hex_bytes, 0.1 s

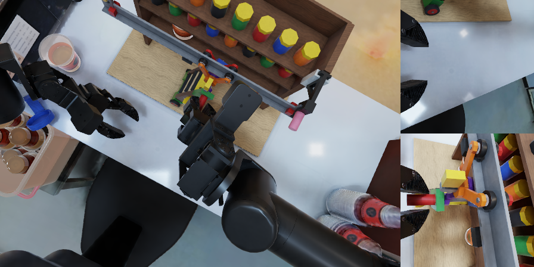R 54 594 115, 4 83 55, 85 26 -47, 23. L -138 732 86, 53 80 -29, -66 18 -73, 51. Camera 840, 9 99 9, 100 -9 0

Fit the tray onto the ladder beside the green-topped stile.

8058187FD800800800CA47B687B7CA78774481A609
